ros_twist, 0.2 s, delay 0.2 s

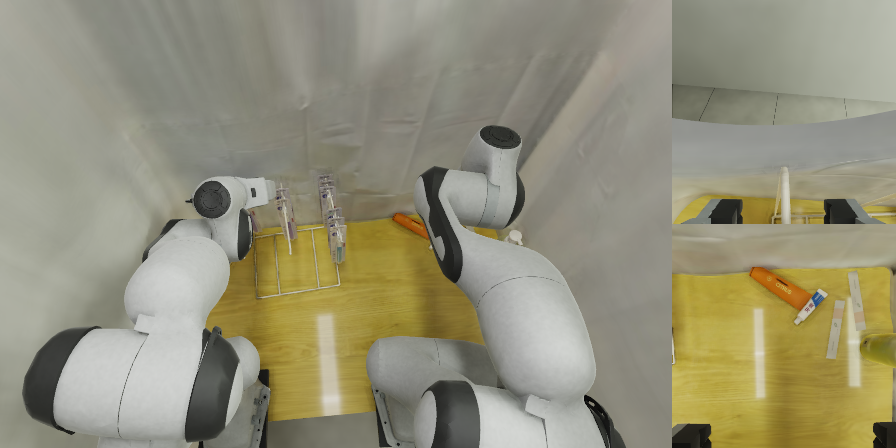R 329 -348 347, -2 0 -100, 3 -100 0, 78. L 459 188 303, 58 5 -81, 10 -99 1, 41. Camera -91 -42 1126, 48 -2 -88, -5 -100 -1

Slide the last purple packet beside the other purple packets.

right_twist: {linear: {x: 0.000, y: 0.000, z: 0.000}, angular: {x: 0.00, y: 0.00, z: 0.00}}
right_gripper: {position: 0.078}
left_twist: {linear: {x: -0.027, y: -0.006, z: 0.002}, angular: {x: 0.00, y: 0.00, z: 0.00}}
left_gripper: {position: 0.036}
